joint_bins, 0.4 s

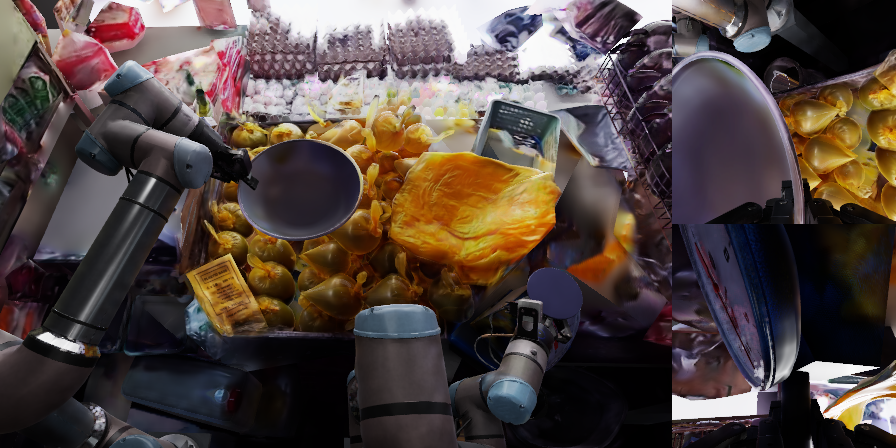R joints 4 -87 149 -210 -42 -24, 358 -637 142, 78 -52 -34, 55 83 0, 24. L joints 70 -80 70 -85 -124 -11, 541 31 346, -12 -56 -82, 14 81 -57, 8. Camera 3 -206 1075, 51 6 -86, 3 -100 -5

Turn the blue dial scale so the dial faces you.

167 130 127 103 51 172 0 128 128 128 128 128 128 0
